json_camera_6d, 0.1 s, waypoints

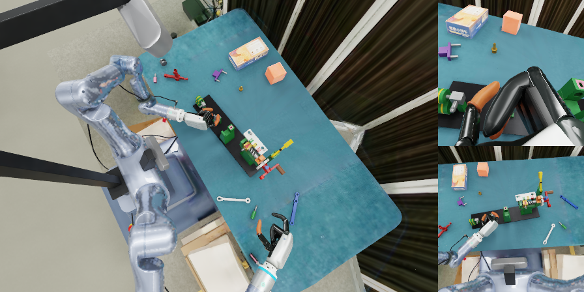R 157 239 714, -41 -89 21, 91 -40 10, 41, tips -39 90 119, -59 124 141, -43 77 79, -57 76 66, -73 78 56. L -21 -152 996, 70 -38 60, 66 68 -33, 34, tips 14 92 122, 35 127 142, 30 83 80, 44 81 69, 59 84 56. Camera 1051, 0 -24 -97
{"right": {"position": [0.157, 0.239, 0.714], "rotation": [0.001, -0.232, -0.973, 0.913, -0.397, 0.096], "gripper": 0.041, "thumb": [-0.039, 0.090, 0.119], "index": [-0.059, 0.124, 0.141], "middle": [-0.043, 0.077, 0.079], "ring": [-0.057, 0.076, 0.066], "little": [-0.073, 0.078, 0.056]}, "left": {"position": [-0.021, -0.152, 0.996], "rotation": [0.283, -0.625, -0.728, 0.655, 0.680, -0.329], "gripper": 0.034, "thumb": [0.014, 0.092, 0.122], "index": [0.035, 0.127, 0.142], "middle": [0.030, 0.083, 0.080], "ring": [0.044, 0.081, 0.069], "little": [0.059, 0.084, 0.056]}}

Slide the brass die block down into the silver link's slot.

{"right": {"position": [0.157, 0.239, 0.714], "rotation": [0.000, -0.240, -0.971, 0.913, -0.395, 0.098], "gripper": 0.042, "thumb": [-0.039, 0.091, 0.118], "index": [-0.059, 0.123, 0.141], "middle": [-0.043, 0.077, 0.079], "ring": [-0.057, 0.076, 0.066], "little": [-0.073, 0.078, 0.056]}, "left": {"position": [-0.016, -0.162, 0.989], "rotation": [0.270, -0.691, -0.670, 0.688, 0.625, -0.368], "gripper": 0.033, "thumb": [0.014, 0.093, 0.121], "index": [0.035, 0.126, 0.142], "middle": [0.030, 0.083, 0.080], "ring": [0.044, 0.081, 0.069], "little": [0.059, 0.084, 0.056]}}
